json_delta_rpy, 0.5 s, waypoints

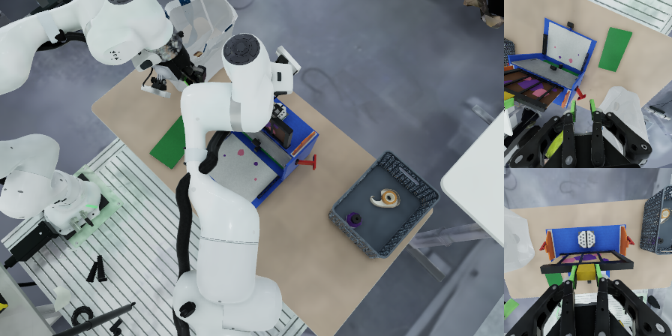R 601 15 329, 26 0 -97, -1 -100 0, 35. L 521 212 318, 16 -21 -97, -36 90 -25, 30. Camera 255 -259 1183, 21 20 -96, 68 -73 0

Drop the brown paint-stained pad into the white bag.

{"right": {"position": {"x": -46.1, "y": -3.9, "z": 28.9}, "rotation": {"roll": 4.6, "pitch": -0.1, "yaw": -3.2}, "grip": 0.00}, "left": {"position": {"x": -7.5, "y": -5.9, "z": 10.7}, "rotation": {"roll": -10.0, "pitch": 16.9, "yaw": 8.6}}}
